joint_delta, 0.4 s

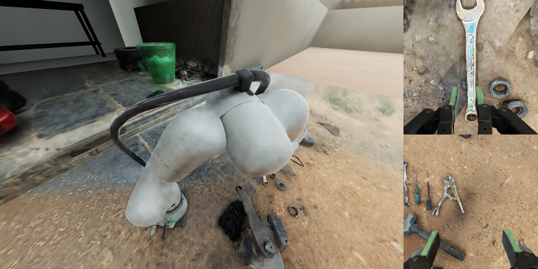R joints -9 -58 -30 -150 -12 121 -27, 302 -493 403, 46 0 -89, 1 -100 0, 90. L joints -5 32 26 -113 -20 138 -40, 567 468 55, -3 -1 -100, 96 -27 -3, 30. Camera 151 81 714, 0 73 -69, 100 0 0

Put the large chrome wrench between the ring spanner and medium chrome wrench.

R500500500500500500500501 L511520483496480542514501
